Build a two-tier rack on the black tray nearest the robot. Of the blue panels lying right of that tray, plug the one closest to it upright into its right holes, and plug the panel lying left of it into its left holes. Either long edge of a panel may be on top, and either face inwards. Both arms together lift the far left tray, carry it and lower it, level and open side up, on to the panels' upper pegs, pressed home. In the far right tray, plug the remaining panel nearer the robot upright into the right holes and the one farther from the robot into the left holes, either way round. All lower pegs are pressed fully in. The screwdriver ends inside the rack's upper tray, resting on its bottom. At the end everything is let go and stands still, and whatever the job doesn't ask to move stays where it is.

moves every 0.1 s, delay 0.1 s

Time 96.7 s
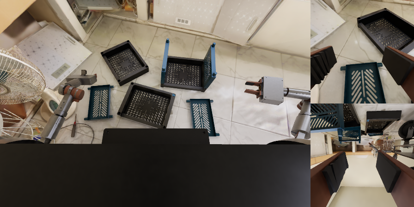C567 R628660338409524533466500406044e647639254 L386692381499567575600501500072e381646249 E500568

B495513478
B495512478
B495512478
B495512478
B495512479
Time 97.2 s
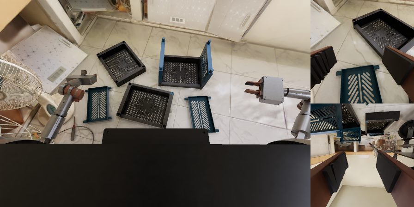C568 R629656334408524532467500406044e649634250 L386687375498567575600501501072e383642243 E500568

B495512479
B495512479
B495512478
B496509484
B497506489
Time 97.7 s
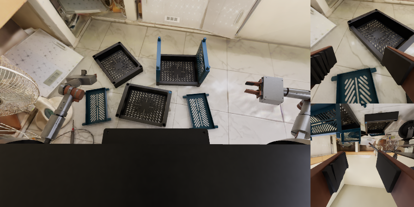C568 R629656334408524532467500406044e649634251 L386687375498567575600501501072e383642242 E500568

B499503494
hold
hold
hold
hold
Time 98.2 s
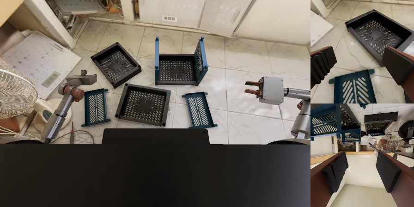C568 R626656337408524532467500406044e647634250 L383687378499567575600501501072e380642246 E500568

R496515495498498495500e502500494
R486552480492493480500e509497479
R480589456489485464500e516493463
R483605430490478457500e522487454
R490597417495473459500e524482453
R495573421499473467500e521481460
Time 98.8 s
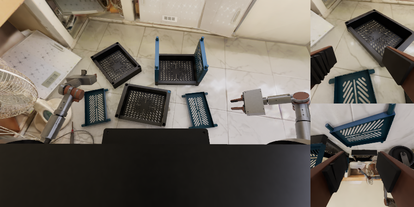C568 R619697312436576503495500400044e653630237 L383687378499567575600501501072e380642246 E500568

R497540447501481481500e513487475
R499514477500492493500e505494490
R501503495
hold
hold
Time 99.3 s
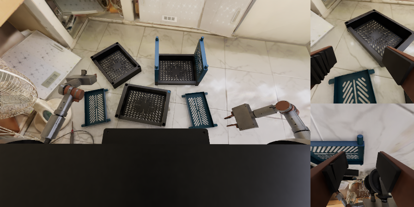C568 R618708298450586493512499401044e657627228 L383687378499567575600501501072e380642246 E500568

hold
R497508501
R495514501
R492525502501500501500
R488535502
R488532502
R491526502
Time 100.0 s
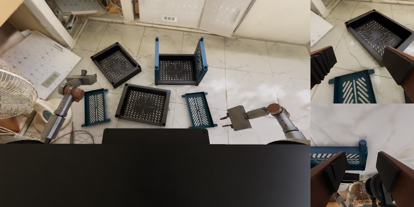C568 R615720300450586495512501401044e652630231 L383687378499567575600501501072e380642246 E500568

R494521501
R496517500
R497514500
R497514500
R496510500
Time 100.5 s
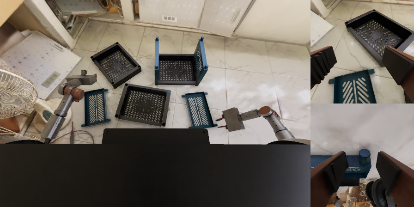C568 R613730300450586495512501401044e648633234 L384687378499567575600501501072e380642246 E500568

R496506500
R497503500
R498502500
hold
hold
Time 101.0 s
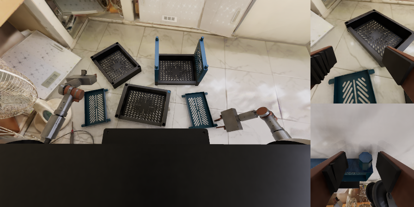C568 R612731300450586495512501401044e646634235 L384687378499567575600501501072e380642246 E500568

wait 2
R500500500500500500460
R500500500500500500460
R500501500500501500475
R500501500500501500481
R500500500500500500481
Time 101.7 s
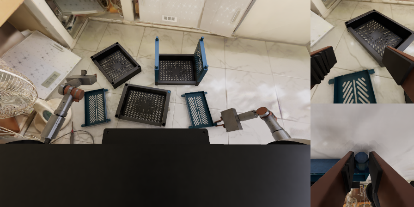C568 R612731300449586495511501401020e647633234 L384687378499567575600501501072e380642246 E500568

R500500500500500500481
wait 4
R500489500
R500477500
R498460500501498500490
R499445502502497500490
R490452509510487501490
R481464515516478501490
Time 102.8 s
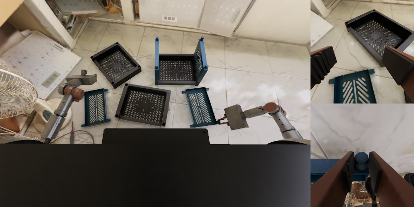C568 R610711301449586496519507402020e653630231 L384687378499567575600501501072e380642246 E500568

R476470517518476501490
R475472519519476502490
R472474520518476502490
R470474522518476502490
R467473526518476502490
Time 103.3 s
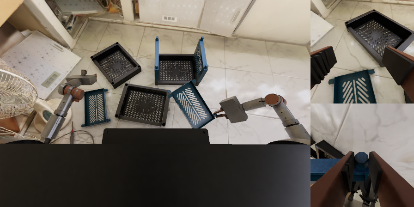C568 R595696311447585502558538428020e656628237 L383687378499567575600501501072e380642246 E500568

R465473527518476501490
R461473531519476502490
R458473533519476502490
R456473534518476502490
R454473535518476502490
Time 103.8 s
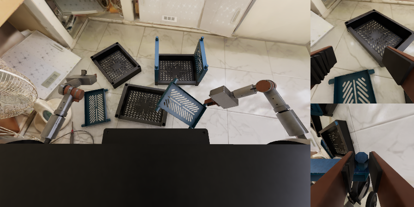C568 R575682327443582505579557478020e652629255 L383687378499567575600501501072e380642246 E500568

R453473536518477502490
R452473537518477502490
R452474536518476502490
R452474536518476503490
R454480535518476503490
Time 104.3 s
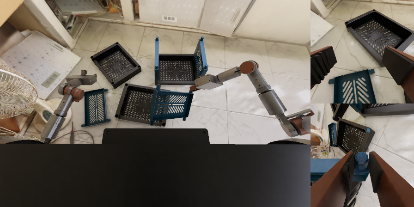C568 R551669345438578505575557534020e638629278 L383687378499567575600501501072e380642246 E500568

R456485533518476502490
R458490531518477502490
R458493530518477502490
R459496529518476502490
R460497529518476502490
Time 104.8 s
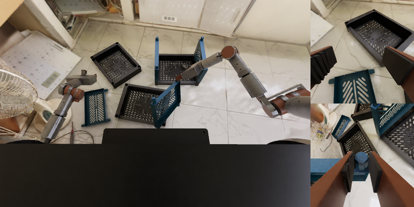C568 R529666361434575502546539580020e621624296 L383687378499567574600501501072e380642246 E500568

R461498528517477502490
R460498528517477503490
R474502518511486502490
R488506507504495501490
R497507502
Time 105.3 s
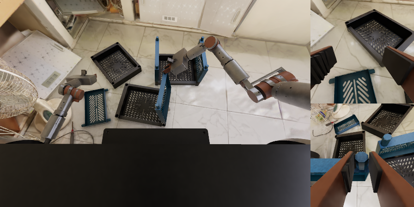C568 R512667373431572498516518597020e605617309 L382688379498567574600501501072e379642247 E500568

R499504500
hold
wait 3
R500502501
R501503501499500499490
R501502501
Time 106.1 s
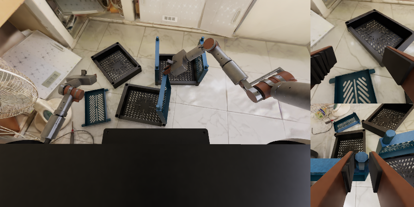C568 R513669373432573498516518597020e604617309 L382688379498567574600501501072e379642247 E500568

R500501502
R500502501
R500503501500501499490
R500503501
R499502501
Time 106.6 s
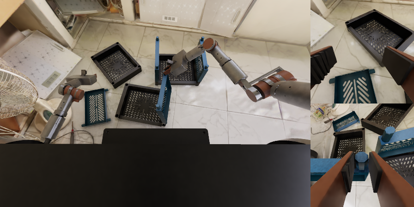C568 R513670374432574498517519597020e603616309 L382688379498567574600501501072e379642247 E500568

R499502500
R500503500
R500503500
R500503500
R500500500
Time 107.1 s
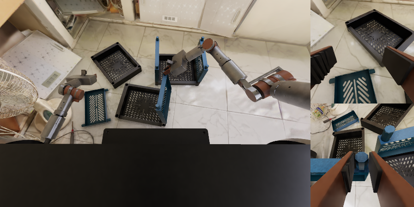C568 R513671374432574498518519597020e603616310 L382688379498567574600501501072e379642247 E500568

R500500500
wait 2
R499500502
R499500504
R498501503501498499490
R496502502503497499490
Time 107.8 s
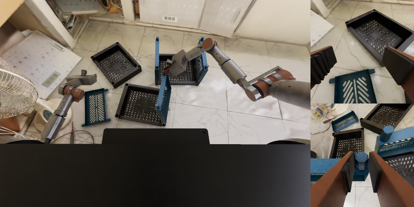C568 R512671375432574498517519597020e602616309 L382688379498567574600501501072e379642247 E500568

R496501497504498499490
R497501492505499499490
R497501490505500499490
R498502490505500499490
R498501491505500500490
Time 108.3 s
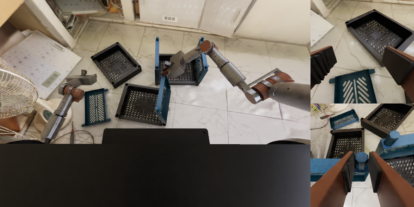C568 R510671372434575503515509598020e603619307 L382688379498567574600501501072e379642247 E500568

R498502492504500500490
R499502495
R499501497
hold
hold
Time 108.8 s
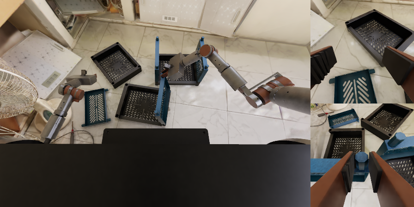C568 R509671369434575506515506599020e605621304 L382688379498567574600501501072e379642247 E500568

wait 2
R500500500501500499490
R500500500502499499490
R500500498503499500490
R501501497504499500490
R502501496504500501490
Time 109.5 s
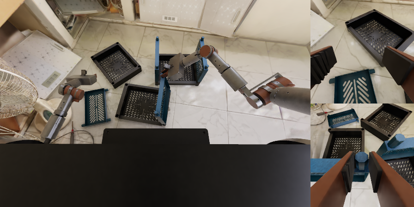C568 R509671369434575508514502599020e607622303 L382688379498567574600501501072e379642247 E500568

R502500497503502502490
R503501497502502504490
R505501498502502505490
R513502497501502508490
R520502495502500510490
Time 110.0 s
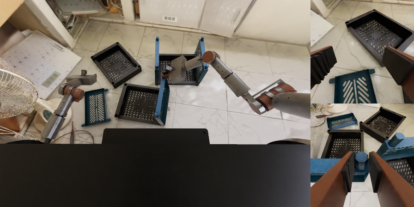C568 R512671367427568513517500599020e612626296 L382688379498567574600501501072e379642247 E500568

R524504494502500510490
R523503494502500510490
R520503495501500509490
R517503496501500507490
R511502497501500505490
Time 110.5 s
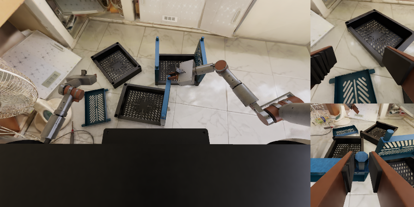C568 R522671365416553515517499599020e620631288 L382688379498567574600501501072e379642247 E500568

R507502498
R503501499
hold
hold
hold
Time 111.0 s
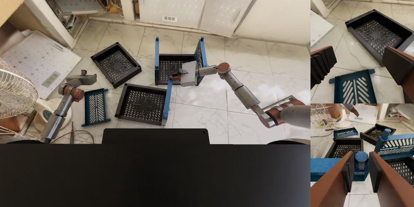C568 R524672365415551515517500599020e621632285 L382688379498567574600501501072e379642247 E500568

R499501499
R500503499
R500503499
R500502500
R500503500
R500503500
R499503500
R499503500
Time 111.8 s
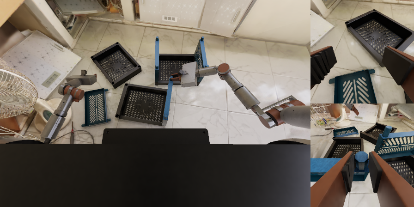C568 R525674365416552515517500599020e621632285 L382688379498567574600501501072e379642247 E500568

R500503499
R500503499
R500503499
R500503500
R500503500
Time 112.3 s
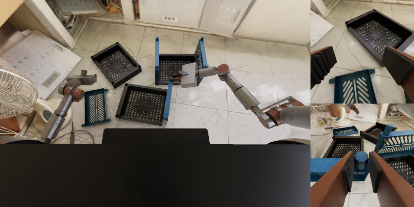C568 R525675365416551515517499599020e621632285 L382688379498567574600501501072e379642247 E500568

R499503500
R500503500
R500503500
R500503500
R500503500
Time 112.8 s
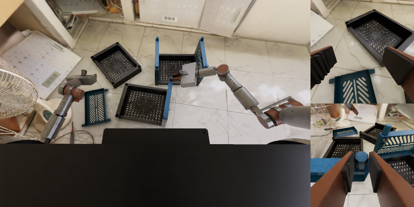C568 R525675366415551515518500598020e620632285 L382688379498567574600501501072e379642247 E500568

R500504499
R500500500
R500500500
hold
hold
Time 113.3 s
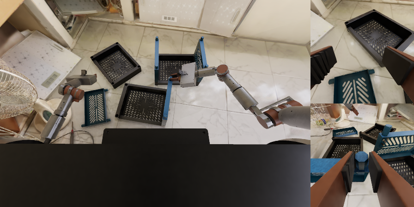C568 R525675364415550516518499598020e621632283 L383687378499567575600501501072e380642246 E500568

R500500500500500500522
R500500500500500500522
R500500499500500500517
hold
hold
hold
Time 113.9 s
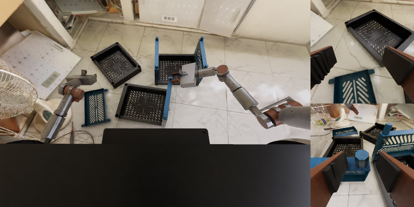C568 R525676364415551516518500598044e622632283 L383687378499567575600501501072e380642246 E500568

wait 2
R506497499
R513493498
R523483496
R529474495
R522466497
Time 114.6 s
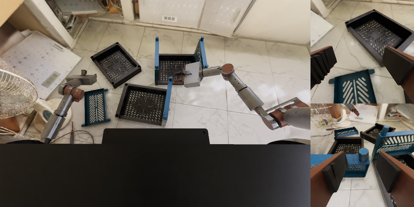C568 R533669362415551515517500598044e628631282 L383687378499567575600501501072e380642246 E500568

R512461498
R506470499
R504482500
R501492500
R500498500
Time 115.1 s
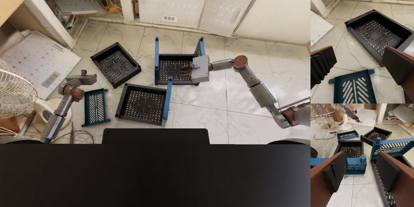C568 R537656361415551515517500598044e635629282 L383687378499567575600501501072e380642246 E500568

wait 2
B502504495
B504507489
B506510484
B508512482
B509512480
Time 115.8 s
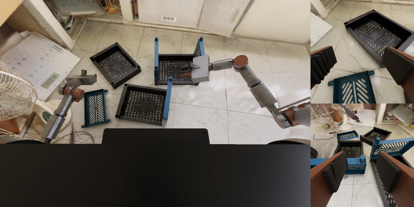C568 R539657361416551517520500598044e636629281 L386688382500567575600501499072e379643250 E500568

B509512479
B509512479
B509512479
B509512478
B509512478
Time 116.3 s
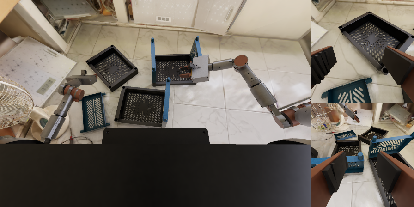C568 R539655363415551516518500598044e637627283 L386686381499567575600501500072e381640249 E500568

B509512479
B509512479
B510513479
B510513479
B510513478
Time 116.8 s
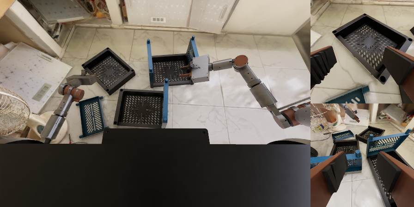C568 R538656363415551516518500598044e636628284 L385687382499567575600501500072e380642250 E500568

B509512479
B509512479
B509512479
B509512479
B509513478
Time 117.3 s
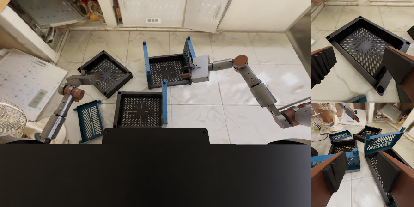C568 R541656366415551516519500598044e638629286 L388688385500567575600501499072e382642253 E500568

B509513478
B509513478
B509512479
B509512479
B509512479
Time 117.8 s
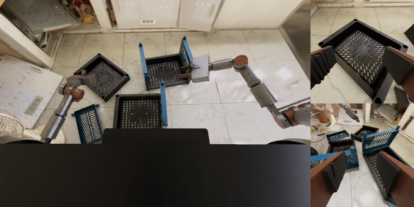C568 R543655366415551516519500598044e641628286 L390687385500567575600501499072e385641253 E500568

B509512479
B509513478
B509513478
B509513479
B507509484
